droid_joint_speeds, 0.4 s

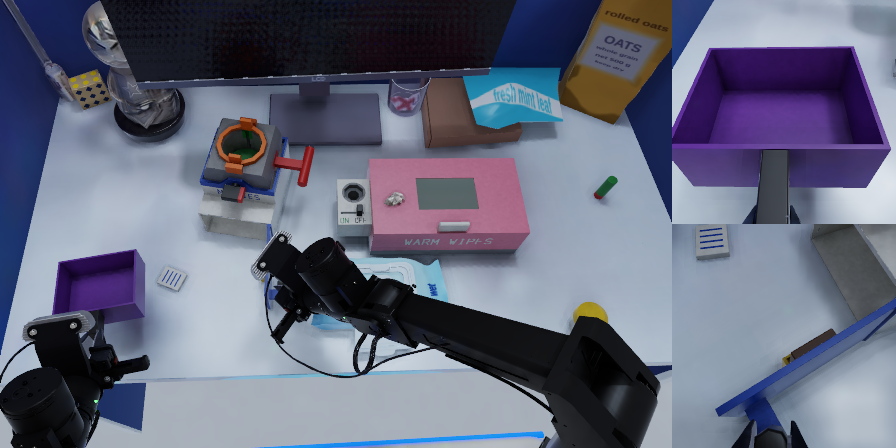R joints 52 102 64 -5 -1 -3, 305 69 80, 42 57 -70, 80 -60 0, 17. L joints 9 18 19 -31 -2 -1, 223 334 120, 84 12 -52, 14 -99 0, 14. Camera 7 20 851, 46 -5 -89, -6 -100 2

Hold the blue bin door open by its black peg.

[-0.14, -0.08, -0.09, 0.00, -0.14, -0.13, 0.98, 0.00, 0.00, 0.00, 0.00, 0.00, 0.00, 1.00]
